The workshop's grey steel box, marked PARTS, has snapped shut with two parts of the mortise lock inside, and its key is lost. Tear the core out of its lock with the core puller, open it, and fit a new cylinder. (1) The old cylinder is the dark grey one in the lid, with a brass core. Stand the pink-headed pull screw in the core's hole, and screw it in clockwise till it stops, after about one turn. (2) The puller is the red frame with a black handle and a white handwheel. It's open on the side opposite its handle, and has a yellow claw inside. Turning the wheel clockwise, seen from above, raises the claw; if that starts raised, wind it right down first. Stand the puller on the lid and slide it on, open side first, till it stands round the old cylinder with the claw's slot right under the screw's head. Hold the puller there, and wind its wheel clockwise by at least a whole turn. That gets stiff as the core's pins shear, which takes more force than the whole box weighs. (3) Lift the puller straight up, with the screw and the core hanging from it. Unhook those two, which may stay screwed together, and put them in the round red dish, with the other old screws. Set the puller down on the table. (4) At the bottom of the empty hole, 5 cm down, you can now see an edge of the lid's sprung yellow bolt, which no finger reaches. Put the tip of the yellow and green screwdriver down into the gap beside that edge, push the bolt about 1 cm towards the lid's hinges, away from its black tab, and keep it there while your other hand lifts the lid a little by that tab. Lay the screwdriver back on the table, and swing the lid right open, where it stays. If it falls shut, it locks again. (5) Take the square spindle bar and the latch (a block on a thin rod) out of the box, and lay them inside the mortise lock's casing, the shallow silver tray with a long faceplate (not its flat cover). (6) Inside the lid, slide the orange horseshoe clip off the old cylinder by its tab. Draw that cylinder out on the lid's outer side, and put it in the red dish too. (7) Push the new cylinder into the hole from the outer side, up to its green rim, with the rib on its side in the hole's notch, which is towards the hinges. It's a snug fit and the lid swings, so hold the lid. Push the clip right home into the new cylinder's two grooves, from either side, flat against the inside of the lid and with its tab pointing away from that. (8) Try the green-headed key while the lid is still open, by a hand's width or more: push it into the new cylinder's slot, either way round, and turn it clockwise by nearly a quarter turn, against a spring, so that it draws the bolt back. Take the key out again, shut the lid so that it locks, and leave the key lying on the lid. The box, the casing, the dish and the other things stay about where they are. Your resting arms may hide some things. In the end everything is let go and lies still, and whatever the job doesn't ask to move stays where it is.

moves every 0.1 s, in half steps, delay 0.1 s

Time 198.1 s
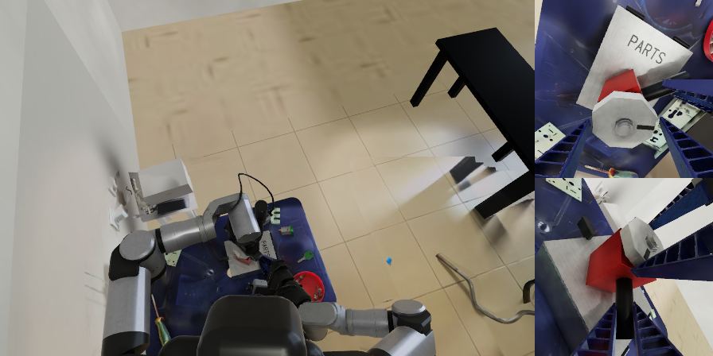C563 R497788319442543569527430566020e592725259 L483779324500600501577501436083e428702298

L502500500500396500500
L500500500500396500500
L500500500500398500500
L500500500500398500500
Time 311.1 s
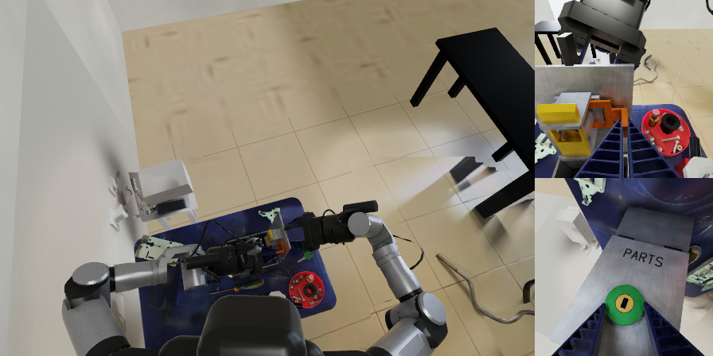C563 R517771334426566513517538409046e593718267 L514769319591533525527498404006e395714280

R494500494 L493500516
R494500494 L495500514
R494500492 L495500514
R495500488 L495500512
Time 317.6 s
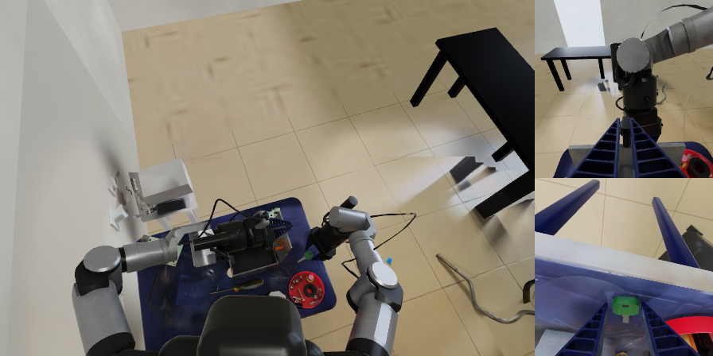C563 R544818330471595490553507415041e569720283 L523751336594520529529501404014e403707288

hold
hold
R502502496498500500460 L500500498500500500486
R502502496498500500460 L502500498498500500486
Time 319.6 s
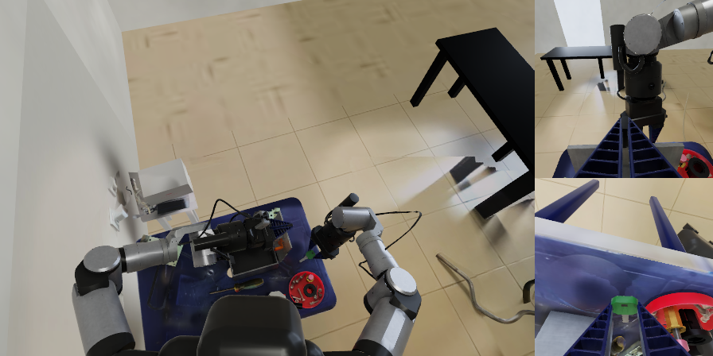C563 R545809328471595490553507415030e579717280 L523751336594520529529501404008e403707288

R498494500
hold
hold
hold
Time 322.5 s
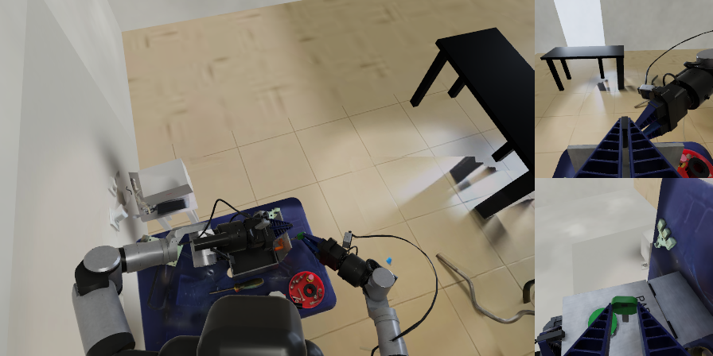C563 R533781338430517569500597476030e582742233 L523751336594520529529501404008e403707288

R496480508525514523490
R496480508525514521490
R493478512527516521490
R496490508515510513490
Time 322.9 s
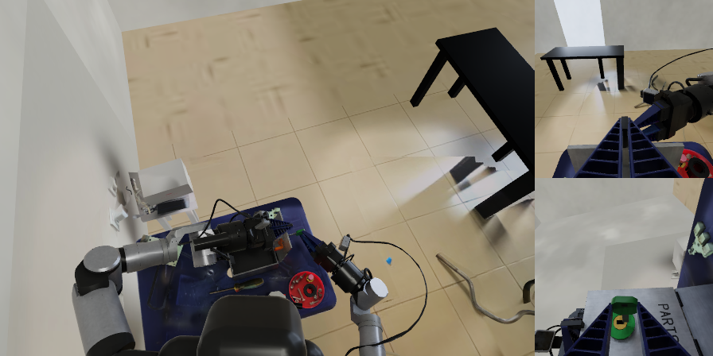C563 R532775339436492577483599497030e571748232 L523751336594520529529501404008e403707288

R500500504
hold
hold
hold
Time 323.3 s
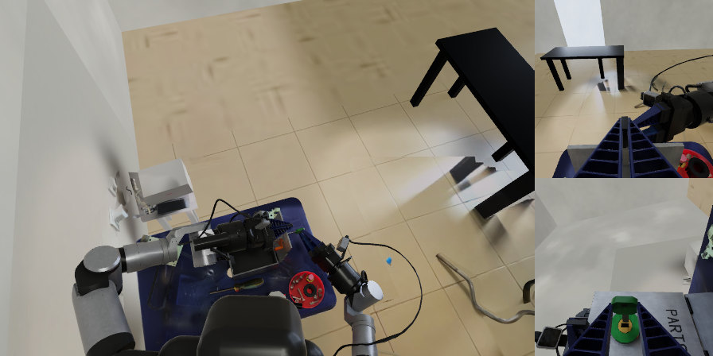C563 R532775340439486578479598501030e567749233 L523751336594520529529501404008e403707288

R496498500
R492496498500502498490
R488496495
R484496493
R484498495
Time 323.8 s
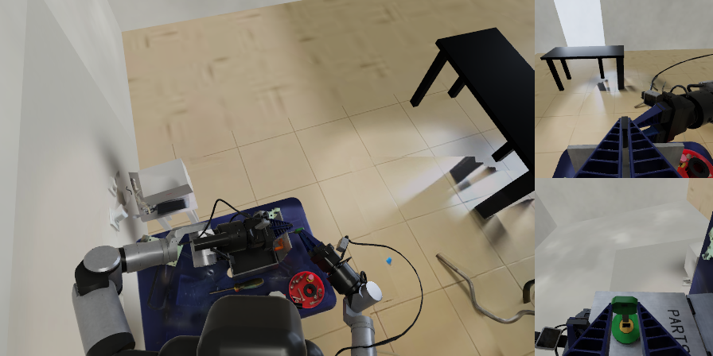C563 R531773340440487579480598502030e566750231 L523751336594520529529501404008e403707288

R484500495
R484500495
R482498493e508498490
R478498493e508498490
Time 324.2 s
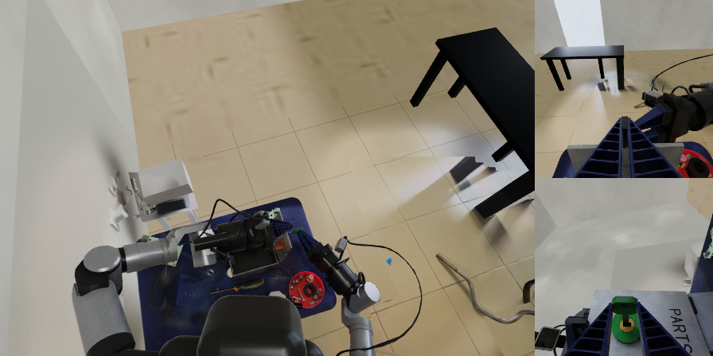C563 R530773339441487580480598502030e566750230 L523751336594520529529501404008e403707288

R472498491
R500500500500500500490
hold
hold
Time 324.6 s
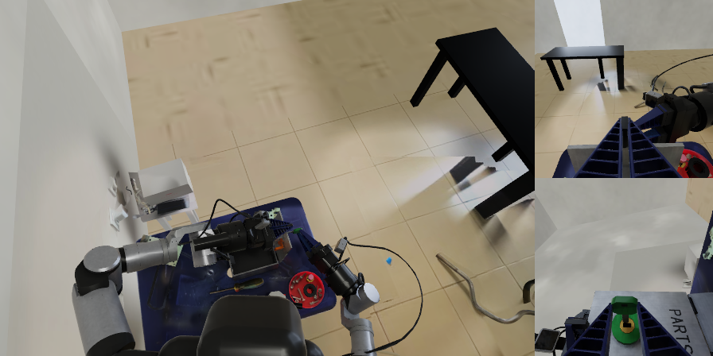C563 R530773340442487580480598501030e567749229 L523751336594520529529501404008e403707288

hold
hold
R500502498
R502502496
R500504494
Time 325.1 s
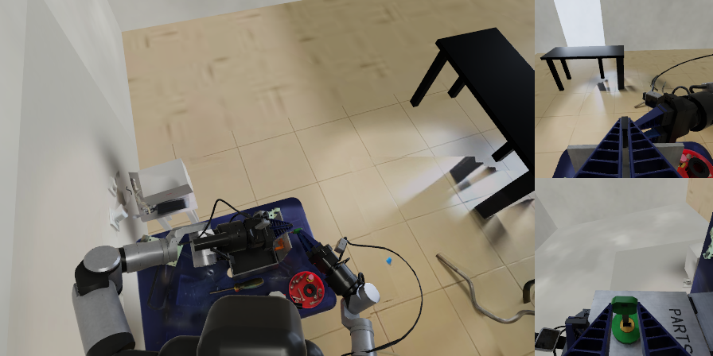C563 R530773339441487580480598501030e567749229 L523751336594520529529501404008e403707288

R500504492
R500504494
hold
hold
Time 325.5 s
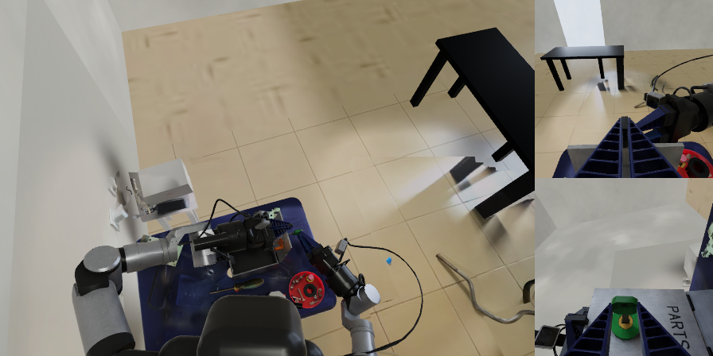C563 R530774338441487580480598501030e567749229 L523751336594520529529501404008e403707288

hold
R498500498
R494500498
R490500498
R490502498
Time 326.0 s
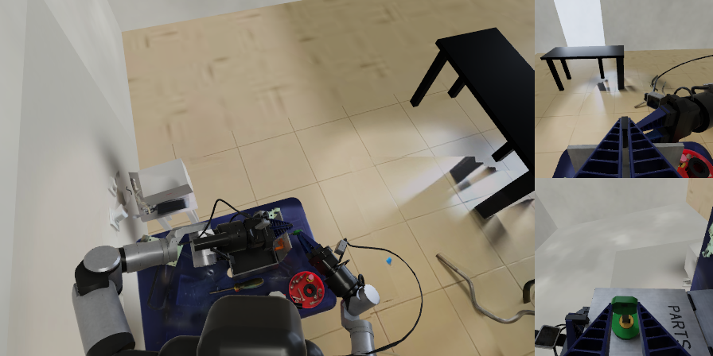C563 R530773338441487580480598502030e567750228 L523751336594520529529501404008e403707288

R488500495
R486500495
R488500495
R488500495e508496492
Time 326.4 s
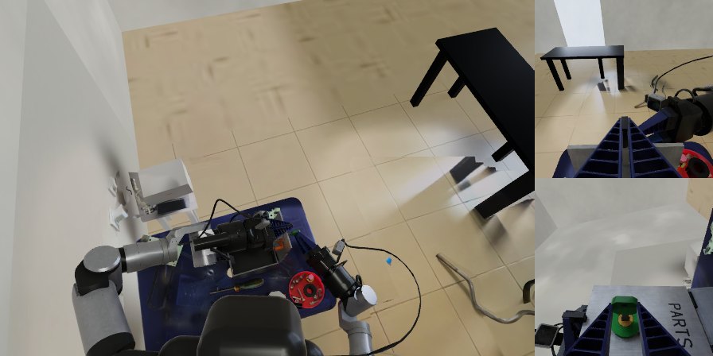C563 R528773338441487580480598502030e566750227 L523751336594520529529501404008e403707288

R486500495e510496493
R486500495
R488500495
R488500495
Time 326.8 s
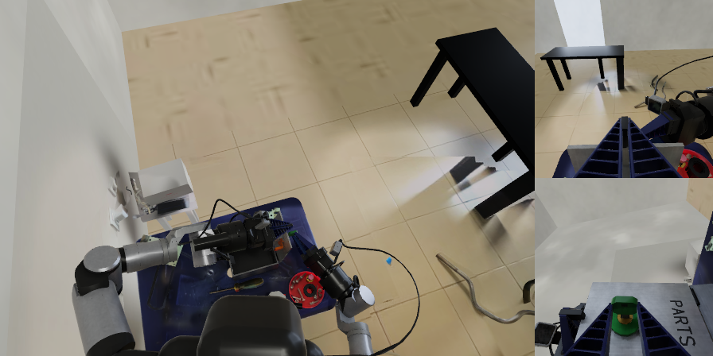C563 R525773337441487580480598502030e567749226 L523751336594520529529501404008e403707288

R488500495
R486498495
R486498495
R486500495
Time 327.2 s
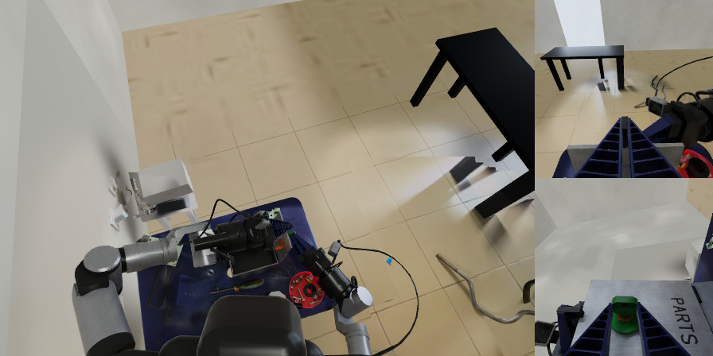C563 R524773336442487580480598502030e566750225 L523751336594520529529501404008e403707288

R490500496
R490500498e508498498
R490500498e508498500
R490500496
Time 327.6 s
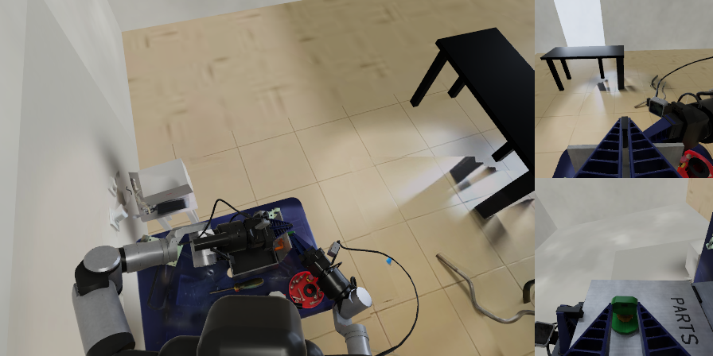C563 R524773336442487581480598502030e567749224 L523751336594520529529501404008e403707288

R490500496
R490500496
R490500496
R490500498
R490500498484496495490
R492500496468492490490
R492498494465490488490
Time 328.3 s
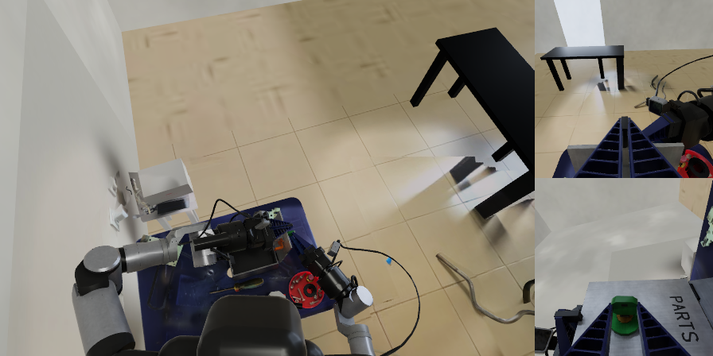C563 R523773337442492581481598496030e569748224 L523751336594520529529501404008e403707288

R492498494465492488490
R490498494465492488490
R490498494465490486490
R490498496465490486490
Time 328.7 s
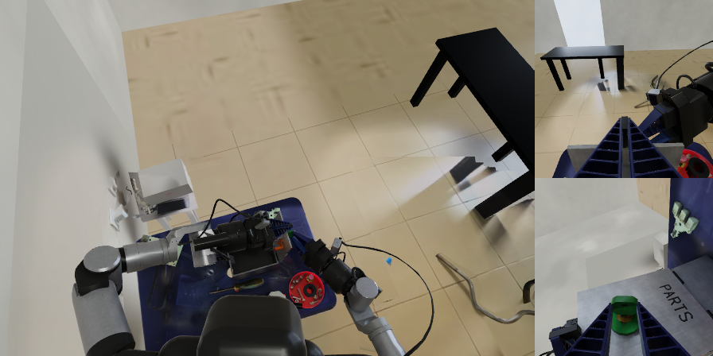C563 R524773337438521576490593465030e591734228 L523751336594520529529501404008e403707288

R490498496465490488490
R490500494465490488490
R492498494463490488490
R492498494463490488490
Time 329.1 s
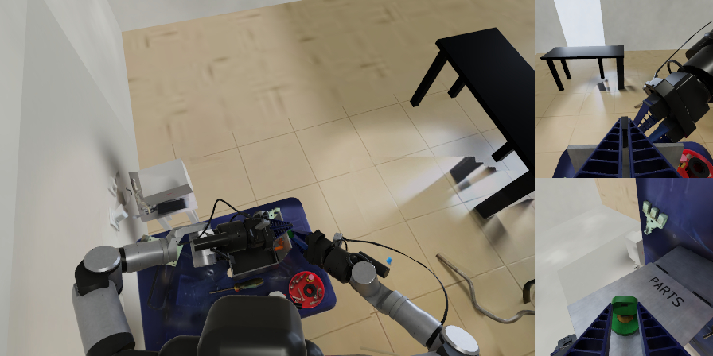C563 R524773337438546564499581441030e606710247 L523751336594520529529501404008e403707288

R492498494465488488490
R492498496465488488490
R492498496463490488490
R492498496463490488490
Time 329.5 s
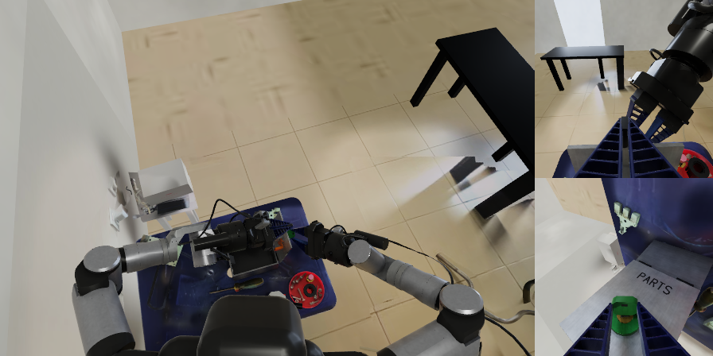C563 R524773337439565545508562422030e604689265 L523751336594520529529501404008e403707288

R492498496463490488490e463470550
R492498496462490490490e464488546
R490496496462490490490
R490498496462492490490
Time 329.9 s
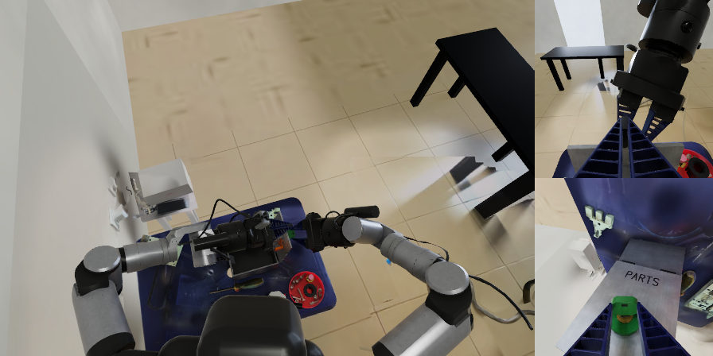C563 R524773336443579522516537409030e596682276 L523751336594520529529501404008e403707288

R490498496462492490490
R490498496460492490490
R490498498460492490490
R490498498476494495490
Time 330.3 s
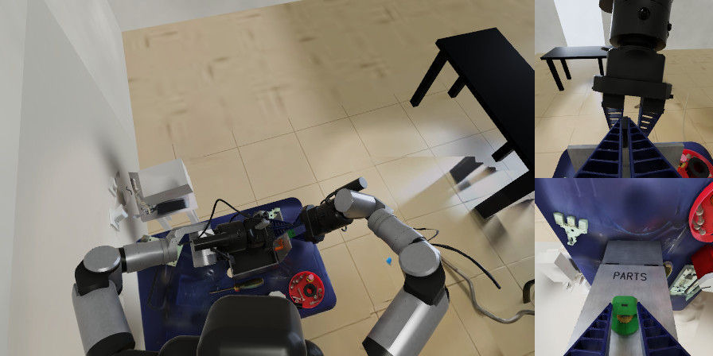C563 R524773336450586497523510403030e585683286 L523751336594520529529501404008e403707288

R490498498492498500490
R490498496e502508498
R490498496e504508498
R490498496
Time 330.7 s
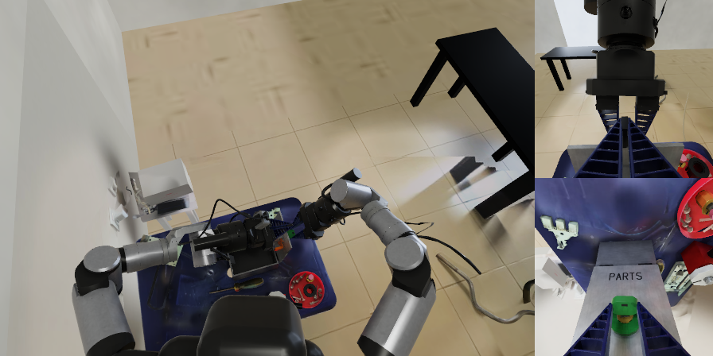C563 R524773336452587490525503403030e580685289 L523751336594520529529501404008e403707288

R490498496
R490498496
R490498496
R490498496516502507490
R492498496531504512490
R492498494535504514490
